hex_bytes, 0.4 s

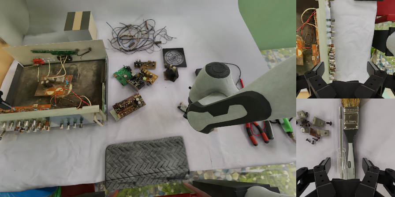R 204 703 274, 0 100 0, -61 0 -79, 62. L -410 424 129, -1 100 -4, 11 -4 -99, 85. Camera 723, 0 90 43, 100 0 0

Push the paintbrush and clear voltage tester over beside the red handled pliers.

8038037FE8047FD817EE8800800800800800800001
